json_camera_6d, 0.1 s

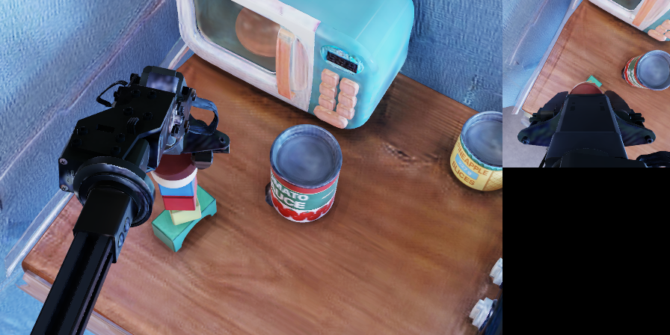R -68 -14 707, 1 15 99, 100 4 -1, 42. Camera 781, 0 -45 -89
{"arm": {"position": [-0.068, -0.014, 0.707], "rotation": [0.041, -0.988, 0.148, 0.999, 0.039, -0.012], "gripper": 0.042}}

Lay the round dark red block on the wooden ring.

{"arm": {"position": [-0.068, -0.014, 0.708], "rotation": [0.040, -0.987, 0.155, 0.999, 0.039, -0.011], "gripper": 0.052}}
